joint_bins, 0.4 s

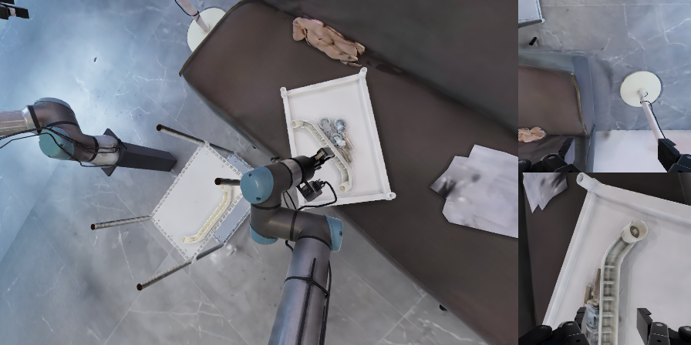R joints 121 -57 106 -161 -114 -50, 566 -206 138, 51 -17 -85, -83 18 -53, 56. L joints 73 -126 111 -102 -82 -16, 372 637 522, 47 0 -88, -2 100 -1, 88. Camera 515 -282 875, -15 28 -95, 62 -72 -31

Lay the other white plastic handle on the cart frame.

128 128 128 128 128 128 163 128 128 128 128 128 128 255
